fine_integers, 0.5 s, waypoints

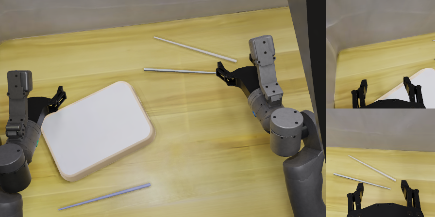R 468 -227 201, 80 12 -59, 14 -99 -1, 72. L 462 232 184, 78 -11 -61, -14 -99 1, 72. Camera 150 -11 1100, 25 -3 -97, -13 -99 0
46782,-22656,20137,-27276,-1861,-13883,7240,46234,23230,18432,27542,-1868,13560,7240

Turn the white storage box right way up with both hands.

47196,-17716,17978,-26792,-1374,-12529,7240,44833,24171,16467,27132,-126,13440,7240
